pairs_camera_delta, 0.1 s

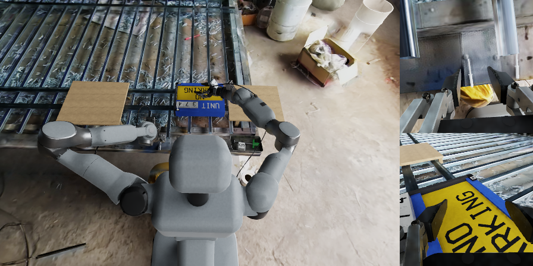R -9 -279 1359, -81 -26 53, 53 -72 45, 80. L -236 49 1298, 3 21 98, 100 3 -4, 36. Camera 1206, 3 -51 -86

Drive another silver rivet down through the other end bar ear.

R: rotation rx=-0.1 ry=+0.1 rz=+0.0 grip=+1 | L: position x=-2 y=+1 z=+11 rotation rx=-1.3 ry=-2.1 rz=-1.1 grip=-7
